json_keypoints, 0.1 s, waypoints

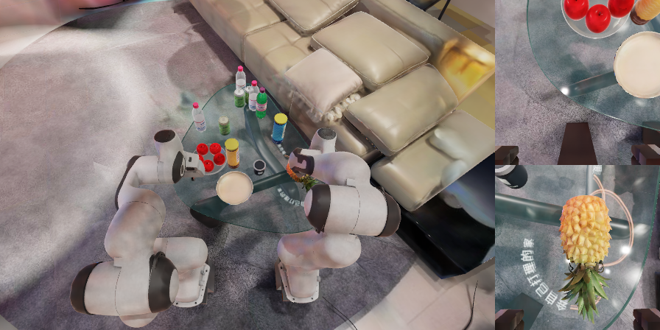R 397 -334 204, 1 -1 -100, 52 -85 1, 78. L 318 248 302, -5 1 -100, -2 -100 -1, 78. Camera -192 -14 1268, 51 -1 -86, -3 -100 0
{"right": {"points": [396.4, -333.1, 324.2, 371.6, -292.3, 203.8, 422.8, -375.9, 204.8]}, "left": {"points": [324.1, 247.2, 422.1, 317.5, 199.2, 301.9, 319.4, 296.8, 302.5]}}

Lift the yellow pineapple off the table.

{"right": {"points": [413.0, -343.3, 303.0, 383.6, -304.7, 182.8, 442.7, -382.9, 183.2]}}
